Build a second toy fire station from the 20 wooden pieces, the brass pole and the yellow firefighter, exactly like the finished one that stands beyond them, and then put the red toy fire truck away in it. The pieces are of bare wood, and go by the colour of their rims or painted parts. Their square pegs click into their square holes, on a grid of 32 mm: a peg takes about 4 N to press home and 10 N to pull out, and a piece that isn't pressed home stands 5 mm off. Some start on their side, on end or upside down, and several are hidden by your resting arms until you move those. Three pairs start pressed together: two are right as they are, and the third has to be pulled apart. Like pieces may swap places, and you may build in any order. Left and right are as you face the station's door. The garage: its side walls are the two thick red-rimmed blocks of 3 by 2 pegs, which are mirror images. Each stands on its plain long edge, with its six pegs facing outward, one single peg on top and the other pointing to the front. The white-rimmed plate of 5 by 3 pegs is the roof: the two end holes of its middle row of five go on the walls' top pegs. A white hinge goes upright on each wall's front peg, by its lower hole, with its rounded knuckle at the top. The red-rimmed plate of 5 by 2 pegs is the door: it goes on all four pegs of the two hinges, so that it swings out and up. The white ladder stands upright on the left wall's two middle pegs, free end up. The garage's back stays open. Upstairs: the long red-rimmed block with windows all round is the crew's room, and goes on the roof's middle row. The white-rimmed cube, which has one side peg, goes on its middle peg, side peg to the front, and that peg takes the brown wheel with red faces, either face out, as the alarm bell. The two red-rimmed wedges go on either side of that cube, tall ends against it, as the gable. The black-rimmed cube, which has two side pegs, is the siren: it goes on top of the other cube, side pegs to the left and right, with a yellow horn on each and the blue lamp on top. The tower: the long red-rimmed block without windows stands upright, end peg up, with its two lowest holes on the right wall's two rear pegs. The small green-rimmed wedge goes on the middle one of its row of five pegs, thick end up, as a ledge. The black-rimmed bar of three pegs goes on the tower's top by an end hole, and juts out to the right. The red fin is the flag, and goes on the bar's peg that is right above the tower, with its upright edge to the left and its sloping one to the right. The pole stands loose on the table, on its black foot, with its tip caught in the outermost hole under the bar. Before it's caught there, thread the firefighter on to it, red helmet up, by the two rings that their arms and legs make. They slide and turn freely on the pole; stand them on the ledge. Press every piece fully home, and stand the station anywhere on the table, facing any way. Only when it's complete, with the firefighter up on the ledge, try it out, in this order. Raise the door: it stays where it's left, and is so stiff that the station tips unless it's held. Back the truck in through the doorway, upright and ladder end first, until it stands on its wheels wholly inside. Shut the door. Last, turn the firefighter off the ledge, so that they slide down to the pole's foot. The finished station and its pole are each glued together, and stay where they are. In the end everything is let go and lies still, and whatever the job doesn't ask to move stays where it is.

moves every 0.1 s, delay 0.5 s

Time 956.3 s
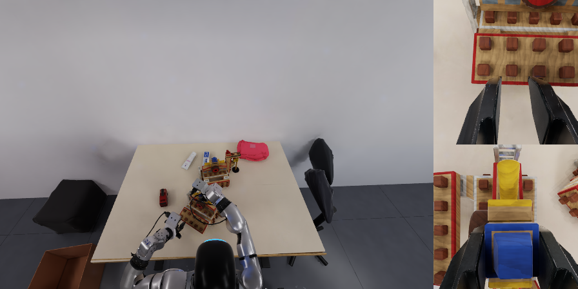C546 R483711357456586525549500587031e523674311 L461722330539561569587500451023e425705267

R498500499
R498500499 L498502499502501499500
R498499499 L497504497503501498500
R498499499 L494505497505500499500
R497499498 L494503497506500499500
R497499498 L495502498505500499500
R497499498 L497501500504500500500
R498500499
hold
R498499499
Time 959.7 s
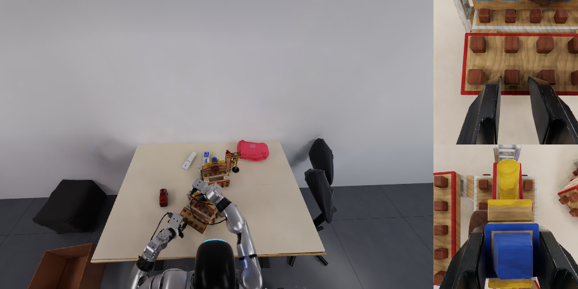C546 R483711357456586525549500587031e523674311 L464728333543555572586500449023e428712266

R498499499 L499499502
R498499499
R497499498
R497499499
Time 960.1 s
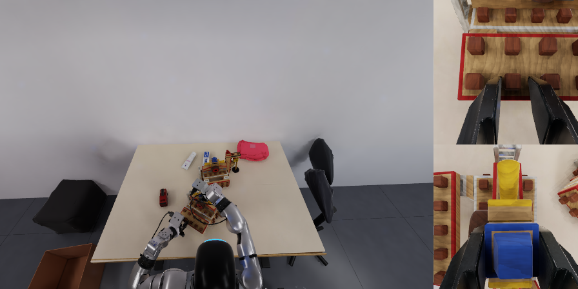C546 R483711357456586525549500587031e523674311 L465729335543556571586499449023e428713267

R497499498
R498499499
R497499498
R498500499
R498499499
R498499499
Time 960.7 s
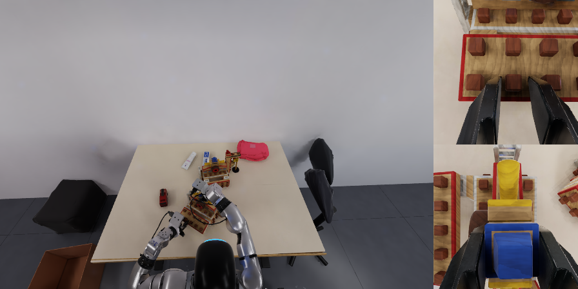C546 R483711357456586525549500587031e523674311 L464729335543556571586499449023e428713267

R497499498 L497496495
R497499498 L494492490
R497499498 L492488485
R498500499 L494485484
L493499482507501496477
L494515481514501492477
R498499499 L494520489520499492489
